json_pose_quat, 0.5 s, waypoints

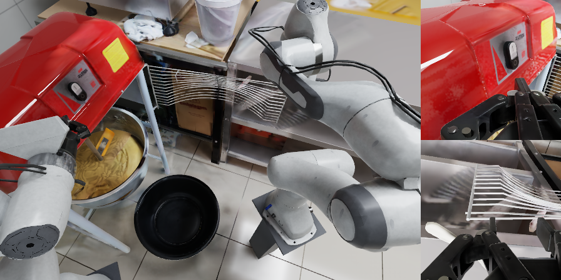R 342 -484 989, 29 -17 -94, 58 81 4, 50. L 317 202 1119, 95 -11 -28, -11 -99 1, 0. Camera -186 27 1598, 51 -23 -83, -41 -91 0
{"right": {"position": [0.342, -0.484, 0.989], "rotation": [0.166, 0.305, 0.937, -0.034], "gripper": 0.050}, "left": {"position": [0.317, 0.202, 1.119], "rotation": [0.037, 0.801, -0.039, 0.597], "gripper": 0.000}}

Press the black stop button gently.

{"right": {"position": [0.344, -0.502, 0.994], "rotation": [0.112, 0.448, 0.886, -0.048], "gripper": 0.051}, "left": {"position": [0.386, 0.163, 1.093], "rotation": [-0.039, 0.752, 0.032, 0.657]}}
